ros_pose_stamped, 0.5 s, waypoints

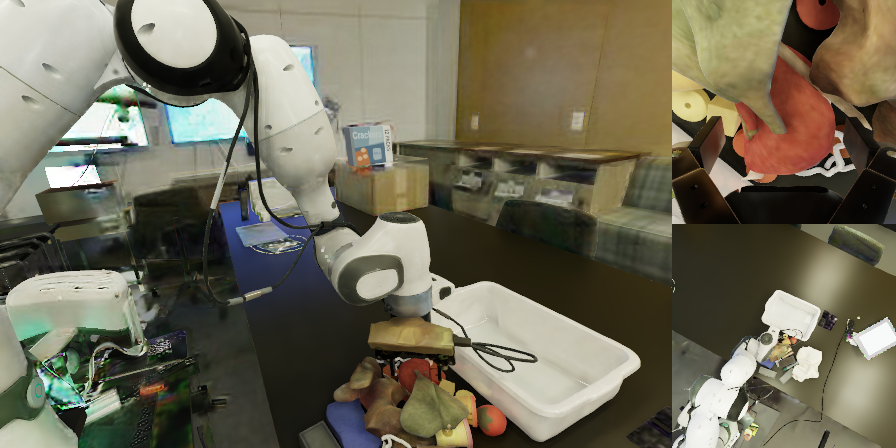R 619 3 50, 11 0 -99, -76 64 -8, 88. Camera 290 -446 557, 35 88 -31, 92 -38 -6
pose: {position: {x: 0.6192, y: 0.0035, z: 0.0502}, orientation: {x: -0.424, y: 0.904, z: -0.022, w: 0.049}}
gripper: {position: 0.0876}

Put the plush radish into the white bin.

pose: {position: {x: 0.6193, y: 0.0047, z: 0.0343}, orientation: {x: -0.422, y: 0.905, z: -0.022, w: 0.050}}
